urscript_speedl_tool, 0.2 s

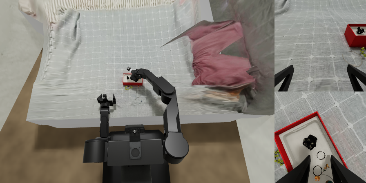R -32 1179 624, -45 86 24, 48 0 88, 38. L -239 1160 442, -2 34 94, 100 0 2, 99. Camera 1235, 1 93 38, 100 -1 0

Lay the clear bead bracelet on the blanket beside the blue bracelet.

speedl(in_tool([0.000, 0.000, -0.003, 0.00, 0.00, 0.00]), a=5) # right
rq_move(155) # right
speedl(in_tool([0.000, 0.000, 0.000, 0.00, 0.00, 0.00]), a=5) # left
rq_move(3) # left
